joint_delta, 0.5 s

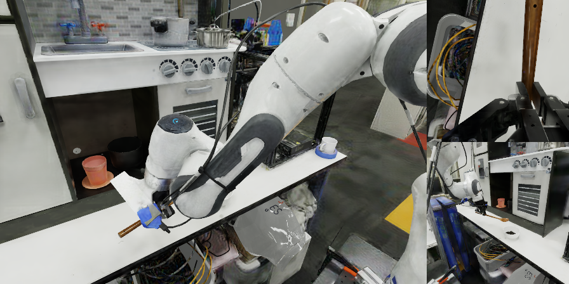R joints 36 21 -7 -123 -11 162 120, 567 315 108, 33 7 -94, 93 13 33, 13. Camera 84 522 626, 65 -59 -48, -65 -76 4

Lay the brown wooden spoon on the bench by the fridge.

R579686517806496388518487
